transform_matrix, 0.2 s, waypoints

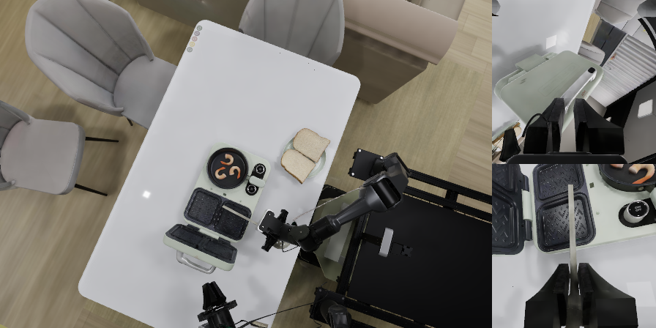R 370 100 125, 54 15 -83, -13 -96 -26, 9. L 459 334 225, 72 -57 -39, 57 19 80, 10. Camera 465 22 1137, 5 -11 -99, -92 -39 0
right matrix: 0.830 -0.130 0.542 0.370 -0.249 -0.957 0.151 0.100 0.499 -0.261 -0.827 0.125; gripper: 0.009
left matrix: 0.381 0.575 0.724 0.459 0.800 0.187 -0.570 0.334 -0.463 0.797 -0.389 0.225; gripper: 0.010

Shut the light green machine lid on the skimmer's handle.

right matrix: 0.773 -0.048 0.633 0.385 -0.128 -0.989 0.081 0.110 0.622 -0.143 -0.770 0.119; gripper: 0.000
left matrix: 0.361 0.567 0.740 0.487 0.798 0.224 -0.560 0.340 -0.483 0.793 -0.372 0.212
